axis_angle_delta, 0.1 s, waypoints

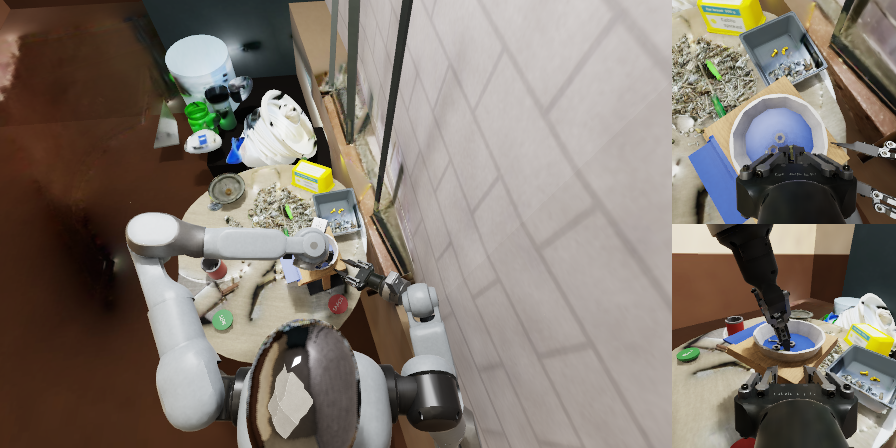R 388 -57 183, 52 76 -39, 83 -56 1, 37. L 421 -1 180, 29 -8 -95, -29 -96 0, 7. Camera -13 -34 1281, 45 -1 -89, -2 -100 1

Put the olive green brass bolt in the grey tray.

right position: -0.2 -0.1 -0.6; rotation: -0.35 0.93 -0.15 1.4; gripper: 3.6
left position: 0.0 0.0 0.2; rotation: 0.01 0.89 -0.46 0.3; gripper: 0.0
